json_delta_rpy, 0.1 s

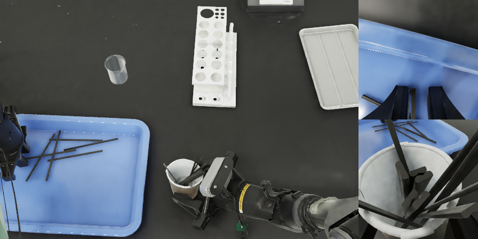R 311 22 44, 37 83 -41, 91 -41 -2, 54. L 377 382 16, 2 0 -100, 98 19 2, 15. Camera 5 -3 862, 48 5 -87, 4 -100 -4

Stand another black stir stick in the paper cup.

{"right": {"grip": 0.55}, "left": {"position": {"x": 0.2, "y": -0.3, "z": 0.2}, "grip": 0.09}}
